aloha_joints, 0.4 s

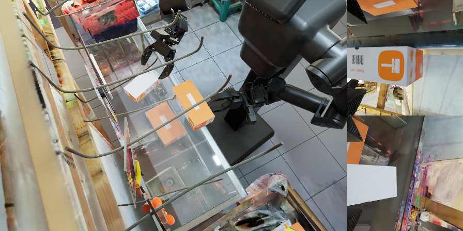R joints 23 -45 -19 -148 -81 58 -39, 388 -249 89, 74 14 -66, 18 -98 -1, 103. L joints 23 33 -66 -114 93 -47 -22, 246 -5 19, 91 -42 0, 0 0 100, 103. Camera 631 282 956, -23 -32 -92, -82 58 0
[0.394, 0.572, -1.148, -1.996, 1.618, -0.813, -0.388, 1.00, 0.408, -0.790, -0.333, -2.587, -1.414, 1.017, -0.674, 1.00]

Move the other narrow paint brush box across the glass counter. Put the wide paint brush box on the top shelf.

[0.402, 0.590, -1.151, -2.044, 1.587, -0.824, -0.349, 1.00, 0.452, -0.805, -0.411, -2.572, -1.408, 1.025, -0.609, 1.00]
